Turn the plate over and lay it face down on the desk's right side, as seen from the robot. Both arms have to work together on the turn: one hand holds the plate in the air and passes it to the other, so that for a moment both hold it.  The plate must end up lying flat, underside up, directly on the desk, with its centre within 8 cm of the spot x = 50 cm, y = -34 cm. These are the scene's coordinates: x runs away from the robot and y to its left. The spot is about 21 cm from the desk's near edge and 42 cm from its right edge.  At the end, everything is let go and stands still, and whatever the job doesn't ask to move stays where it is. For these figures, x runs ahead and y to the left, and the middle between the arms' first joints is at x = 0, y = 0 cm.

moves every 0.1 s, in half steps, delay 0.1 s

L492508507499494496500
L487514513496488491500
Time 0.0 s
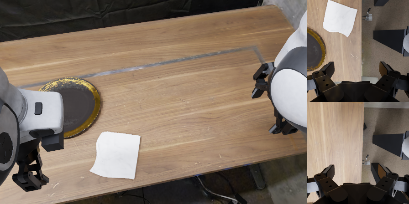C558 R561624320500600501521501402085e587541203 L442625295499600500518500402085e465541179

L474530527491476484500
L462546541487466475500
L452564559483454466493
L443576574478446460493
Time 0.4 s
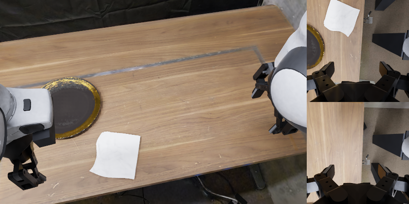C558 R561624320500600501521501402085e587541203 L438628296505600498527497404085e463539184

L437582582476442458489
L434584586474440458495
L436584588474440458493
L436582586474440458500
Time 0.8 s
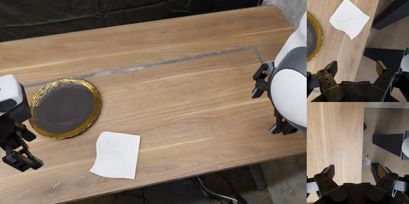C558 R561624320500600501521501402085e587541203 L429638305526596494549481415074e457534205

L437580584474442458493
L437578580474442458500
L437574580475442456493
L437574580475442456500
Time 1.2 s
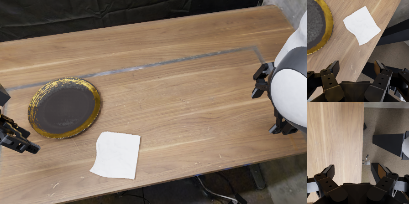C558 R561624320500600501521501402085e587541203 L420649315546589495566462435067e447535229

L435574580475444456493
L435574582475444456500
L435576582475444456493
L433576582477444454500
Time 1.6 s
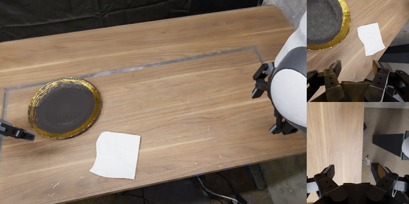C558 R561624320500600501521501402085e587541203 L411659325563577503572443460060e437543248

L433576582477444454493
L433574582477444454500
L431574583479444455493
L433572584479444455500
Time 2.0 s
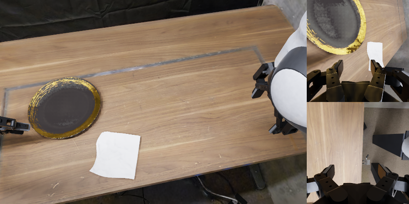C558 R561624320500600501521501402085e587541203 L401670335575564516566426487053e425556261

L438568579481448457494
L445562574482452459500
L456548562487462464500
L464536553490468471500
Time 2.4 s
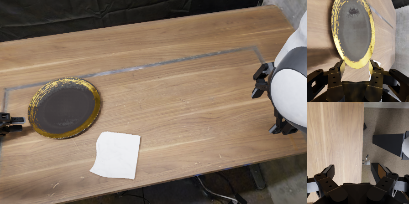C558 R561624320500600501521501402085e587541203 L392680344579552531552415510047e415570268

L475522542493478478500
L483512533496484483500
L492502525499490485500
L496498520501492488500
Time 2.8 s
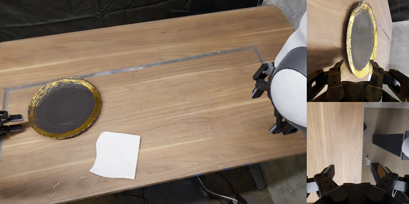C558 R561624320500600501521501402085e587541203 L388684348580547538544412518046e410577269

L499496516500494490500
L499498514500494492500
L499498514500496492500
L499498512500496492500
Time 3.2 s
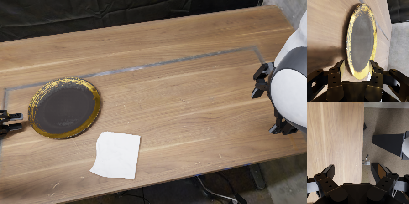C558 R561624320500600501521501402085e587541203 L387684349580547538543412519046e410577269

L499498512500496492500
L501500513500496492500
L502500511500496492500
L502500511500496492500
L502500511500496492500
L502500511500496492500
L502500511500496492500
L500500510502496492500
L498502508501498494500
L497502503
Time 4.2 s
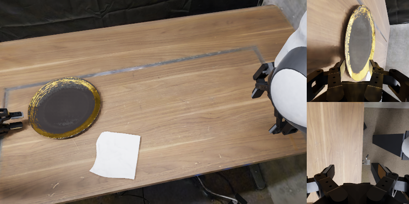C558 R561624320500600501521501402085e587541203 L388684350580545539540411520046e410578270

L497502503
hold
hold
hold
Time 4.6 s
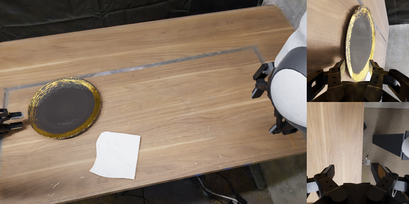C558 R561624320500600501521501402085e587541203 L388684350581544539540410520046e409579270

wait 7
L497502503
L496508507
L495512511
L493514513
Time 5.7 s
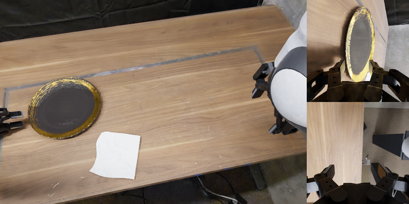C558 R561624320500600501521501402085e587541203 L387684351581544540539410520046e409580270

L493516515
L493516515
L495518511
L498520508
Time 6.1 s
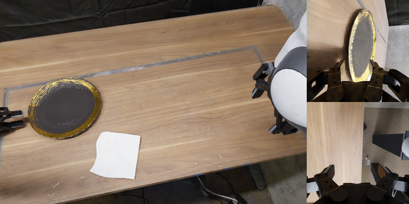C558 R561624320500600501521501402085e587541203 L387686353581544540539410520046e408582271

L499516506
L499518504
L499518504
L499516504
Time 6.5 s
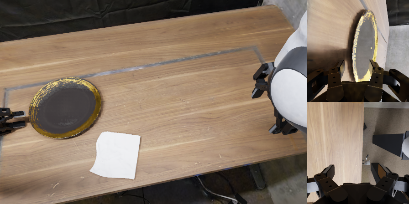C558 R561624320500600501521501402085e587541203 L387689354581543539538410520046e407584271

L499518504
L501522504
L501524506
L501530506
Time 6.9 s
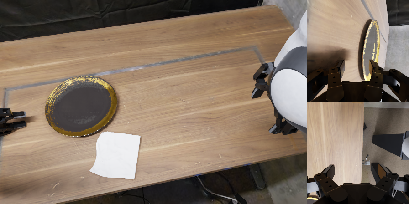C558 R561624320500600501521501402085e587541203 L387689354581543540538410520046e407585271

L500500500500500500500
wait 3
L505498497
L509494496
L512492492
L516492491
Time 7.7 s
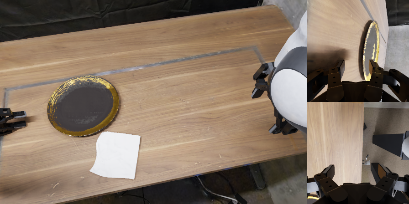C558 R561624320500600501521501402085e587541203 L387689354582542540538409519046e407585271

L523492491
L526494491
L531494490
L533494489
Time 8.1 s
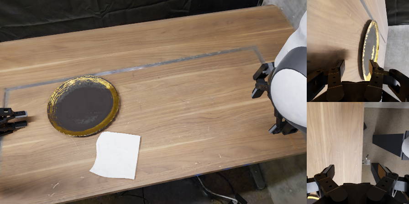C558 R561624320500600501521501402085e587541203 L388689354582542539537409519046e407585271

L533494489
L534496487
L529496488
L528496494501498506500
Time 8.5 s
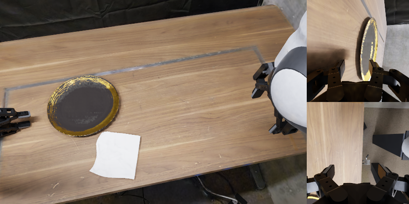C558 R561624320500600501521501402085e587541203 L391689353583540539535408520046e407584271

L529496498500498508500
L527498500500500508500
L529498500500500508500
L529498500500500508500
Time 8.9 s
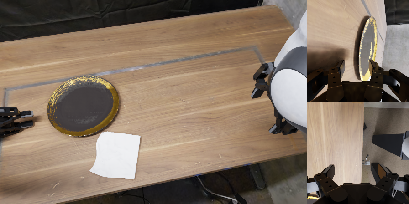C558 R561624320500600501521501402085e587541203 L394689354583540539535408520046e408583272

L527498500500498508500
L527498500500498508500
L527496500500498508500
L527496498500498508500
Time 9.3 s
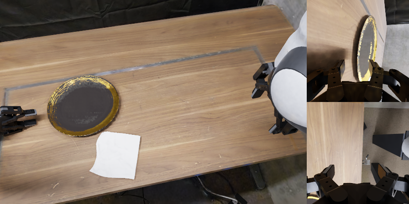C558 R561624320500600501521501402085e587541203 L396689355583540539535408520046e409582272

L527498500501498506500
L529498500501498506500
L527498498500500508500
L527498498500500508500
